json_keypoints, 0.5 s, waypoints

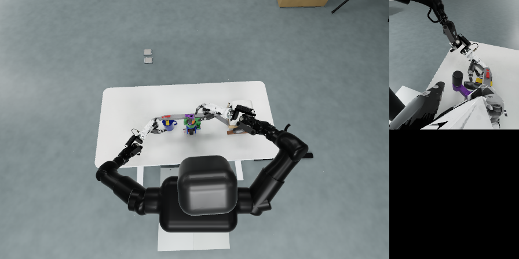R 403 1 314, -32 84 -44, 93 37 3, 30, tips -17 118 199, -17 166 214, -29 117 165, -49 121 160, -70 124 156. L 461 211 65, 26 -93 -25, 96 27 0, 77, tips 17 83 205, 18 187 204, 30 114 158, 51 119 153, 72 125 149. Camera 2 26 1207, 35 -1 -94, 0 -100 1
{"right": {"points": [441.0, -100.2, 366.0, 379.5, -8.4, 313.0, 425.9, 10.0, 314.5], "thumb": [-17.2, 118.4, 199.0], "index": [-17.4, 165.9, 214.3], "middle": [-28.7, 117.2, 164.8], "ring": [-49.4, 121.1, 159.9], "little": [-69.8, 124.1, 155.5]}, "left": {"points": [429.5, 323.1, 95.1, 507.8, 224.7, 64.6, 414.5, 198.2, 64.9], "thumb": [17.2, 83.3, 204.7], "index": [17.6, 186.9, 204.5], "middle": [30.2, 114.3, 157.6], "ring": [51.0, 119.3, 153.0], "little": [71.7, 124.6, 148.8]}}

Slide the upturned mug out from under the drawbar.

{"right": {"points": [450.3, -155.3, 355.2, 386.6, -59.2, 311.7, 438.9, -39.1, 315.8], "thumb": [-17.2, 118.7, 198.9], "index": [-17.4, 165.6, 214.3]}, "left": {"points": [431.6, 317.2, 92.9, 512.4, 219.3, 62.7, 413.8, 191.5, 62.8], "middle": [30.1, 114.3, 157.4]}}
